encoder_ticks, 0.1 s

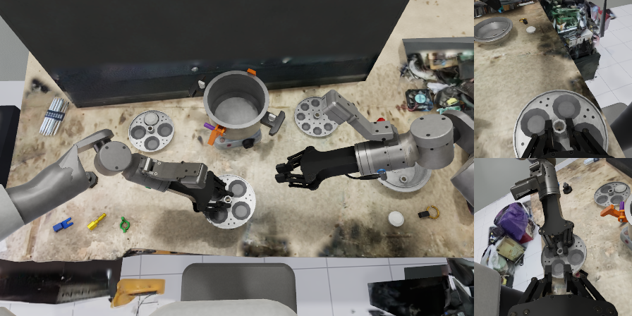R joints 102 73 -104 -110 87 32 52, 338 -83 239, -6 90 -43, 90 -14 -41, 16. L joints -102 56 122 -108 -67 -3 -47, 315 23 116, -20 -85 -50, -97 23 0, 18. Camera 146 0 849, 34 0 -94, 0 -100 0
3206,2881,862,793,3035,2413,2637,16,886,2681,3439,820,1289,2012,1508,18

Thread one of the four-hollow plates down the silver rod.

3206,2881,862,793,3035,2413,2637,16,890,2677,3440,823,1292,2008,1510,0
